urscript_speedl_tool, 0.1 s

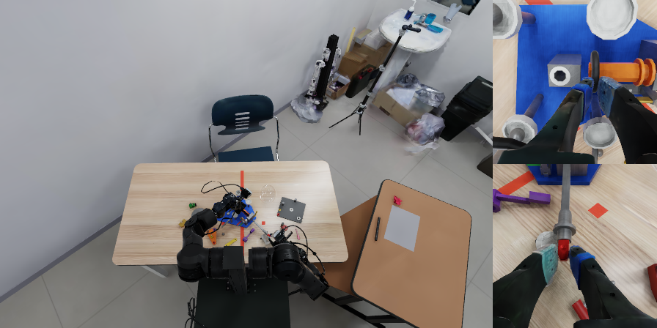R 109 1318 381, -61 50 61, 71 -1 71, 9. L -41 1288 523, 19 96 20, 72 0 -70, 6. Camera 1359, -1 85 53, 100 1 0

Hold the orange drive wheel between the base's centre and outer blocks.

speedl(in_tool([0.000, 0.000, 0.000, 0.00, 0.00, 0.00]), a=5) # right
rq_move(255) # right
speedl(in_tool([-0.009, -0.001, 0.024, 0.01, 0.02, 0.00]), a=5) # left
rq_move(255) # left
